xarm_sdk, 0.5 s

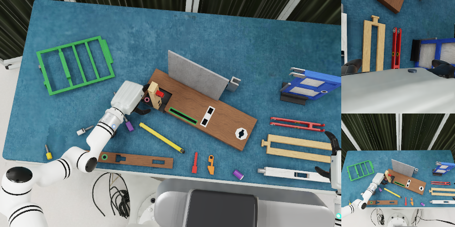R 335 -416 195, 51 30 -81, 84 2 54, 103, tips -7 43 132, -7 162 139, -15 90 84, -33 89 79, -52 94 76. L 465 111 58, 7 -63 -78, 96 -16 22, 53, tips -7 57 137, -6 129 144, 6 84 87, 23 85 82, 42 91 79. Camera 202 15 1118, 21 2 -98, 10 -99 0
right.set_servo_cartesian([334.8, -415.7, 195.3, 146.3, -14.1, 100.4])
right.set_gripper_position(849)
right.move_thumb(-6.7, 43.0, 132.4)
right.move_index(-7.5, 161.8, 138.6)
right.move_middle(-14.6, 89.6, 84.1)
right.move_ring(-32.6, 89.0, 79.3)
right.move_little(-51.7, 94.3, 76.4)
left.set_servo_cartesian([464.6, 111.2, 58.1, 164.2, 36.3, 71.3])
left.set_gripper_position(434)
left.move_thumb(-7.1, 57.0, 136.8)
left.move_index(-5.8, 129.1, 144.5)
left.move_middle(5.5, 83.8, 86.6)
left.move_ring(23.4, 85.1, 81.9)
left.move_little(41.8, 91.1, 78.9)

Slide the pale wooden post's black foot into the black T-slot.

right.set_gripper_position(845)
left.set_servo_cartesian([464.7, 100.4, 46.8, 162.4, 35.7, 72.4])
left.set_gripper_position(498)
left.move_thumb(-7.1, 57.1, 136.8)
